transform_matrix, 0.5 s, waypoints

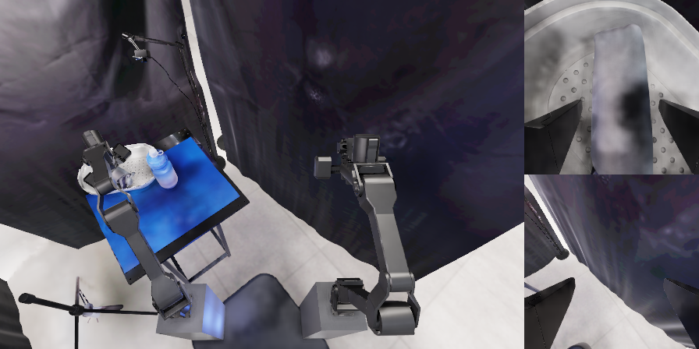R 349 -245 288, 77 1 -64, 0 -100 -2, 85. L 495 594 49, 34 38 -86, 85 -52 11, 74. Camera -128 -12 951, 55 0 -84, -1 -100 -1
right matrix: 0.644 0.004 0.765 0.349 -0.009 -1.000 0.013 -0.245 0.765 -0.015 -0.644 0.288; gripper: 0.085
left matrix: 0.409 0.845 0.343 0.495 0.765 -0.523 0.376 0.594 0.497 0.109 -0.861 0.049; gripper: 0.074

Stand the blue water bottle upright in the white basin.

left matrix: 0.414 0.722 0.554 0.395 0.523 -0.687 0.504 0.525 0.745 0.081 -0.662 0.170; gripper: 0.086
